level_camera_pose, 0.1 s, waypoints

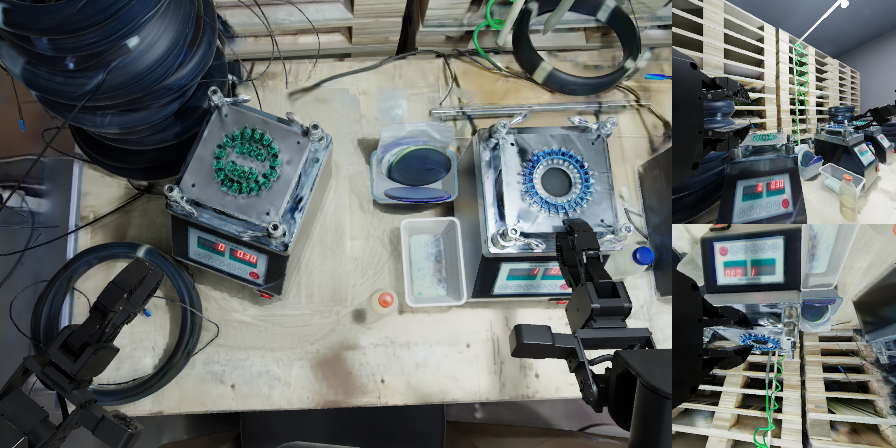R 356 802 160, -1 44 90, -2 -90 44, 28. L -257 727 90, 59 -2 81, 1 100 2, 40. Camera 1097, 0 98 21, 100 0 0
R589700290499544590498410544028 L436682273559498581501600502040

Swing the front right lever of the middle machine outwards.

R589703285498547588499412547028 L435682272559499581501600501039
